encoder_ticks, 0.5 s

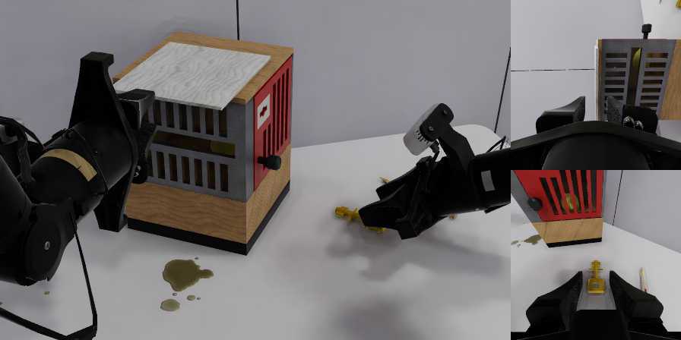R joints -18 127 -51 -67 -54 15, 428 -269 29, 66 56 -50, 65 -76 0, 44. L joints -38 117 -47 0 -66 -89, 411 0 196, 80 -60 -2, -1 1 -100, 26. Camera -233 103 509, 82 -27 -50, -32 -95 0
1840,3496,1473,1281,1430,2223,44,1619,3375,1508,2047,1300,1040,26

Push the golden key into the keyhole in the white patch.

1840,3534,1463,1299,1418,2195,44,1619,3375,1508,2047,1300,1040,26
